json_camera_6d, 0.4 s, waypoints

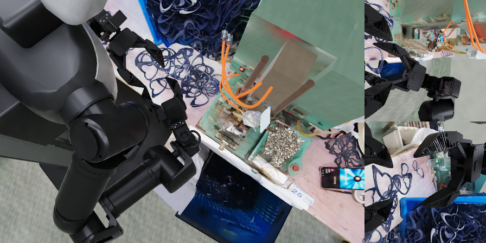R -84 -124 1078, -39 -74 55, 90 -42 7, 65. L -81 -131 999, 68 67 30, -62 74 -24, 80. Camera 1204, 0 -19 -98
{"right": {"position": [-0.084, -0.124, 1.078], "rotation": [-0.182, -0.521, -0.834, 0.903, -0.424, 0.068], "gripper": 0.065}, "left": {"position": [-0.081, -0.131, 0.999], "rotation": [0.386, 0.020, -0.922, -0.622, 0.744, -0.244], "gripper": 0.080}}

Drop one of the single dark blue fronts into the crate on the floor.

{"right": {"position": [-0.084, -0.124, 1.078], "rotation": [-0.183, -0.520, -0.834, 0.903, -0.424, 0.066], "gripper": 0.050}, "left": {"position": [-0.057, -0.197, 1.014], "rotation": [0.458, -0.496, -0.738, -0.109, 0.793, -0.600], "gripper": 0.080}}
